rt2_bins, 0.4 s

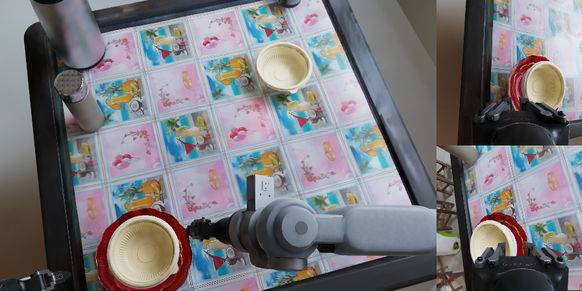R 286 25 143, 28 45 -85, -19 -84 -51, 33. L 261 290 165, 22 -41 -89, 2 -91 42, 15. Camera 98 24 1038, 37 -9 -92, -25 -97 0

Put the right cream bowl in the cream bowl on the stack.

0 156 93 125 128 130 109 169 128 128 128 128 128 128 218
